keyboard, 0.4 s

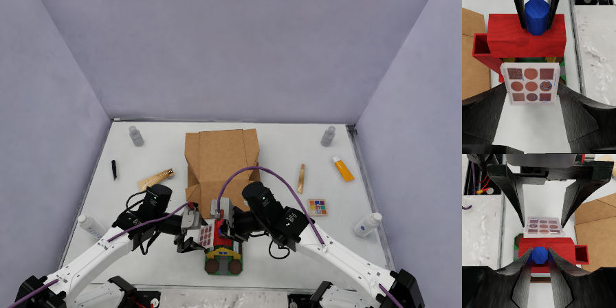R -35 776 256, -85 53 3, 3 0 100, 20. L -92 836 265, 90 42 -7, -6 -3 -100, 71. Camera 980, -1 83 56, 100 1 0

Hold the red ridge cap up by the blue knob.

R> r2 s1 x20 L> d11 f2 x41
